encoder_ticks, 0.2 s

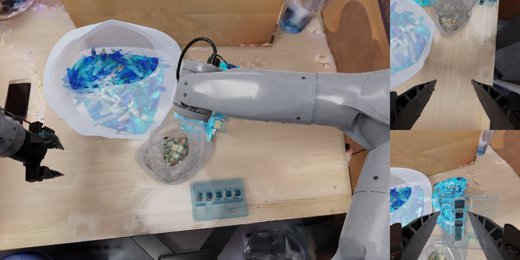R joints 1 -56 -16 -104 145 -13 -78, 497 -113 214, 52 -21 -83, -42 -91 -4, 54. L joints -49 -45 88 -105 -59 3 -38, 349 293 163, 2 -23 -97, -100 -9 1, 70. Camera 94 -31 848, 41 -4 -91, -10 -99 0
2063,1412,1870,868,3703,1900,1160,54,1493,1536,3053,856,1381,2087,1621,70

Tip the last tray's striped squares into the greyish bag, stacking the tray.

2094,1398,1837,843,3697,1890,1174,49,1493,1536,3053,856,1381,2087,1621,70
